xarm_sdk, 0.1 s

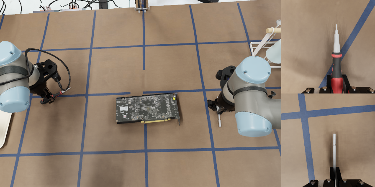R 455 -292 19, 1 0 -100, -8 -100 0, 5. L 541 384 18, 0 -1 -100, -87 -50 0, 20. Camera 180 -19 810, 42 3 -91, -2 -100 -5
right.set_servo_cartesian([454.8, -292.4, 19.1, 179.9, -0.5, -4.7])
right.set_gripper_position(45)
left.set_servo_cartesian([541.4, 384.1, 18.4, 180.0, -0.4, -60.2])
left.set_gripper_position(195)

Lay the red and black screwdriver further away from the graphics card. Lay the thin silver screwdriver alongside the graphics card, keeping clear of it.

right.set_servo_cartesian([453.8, -292.4, 13.2, 179.9, -0.1, -4.7])
right.set_gripper_position(289)
left.set_servo_cartesian([540.4, 385.0, 14.0, 179.8, -0.3, -60.2])
left.set_gripper_position(410)
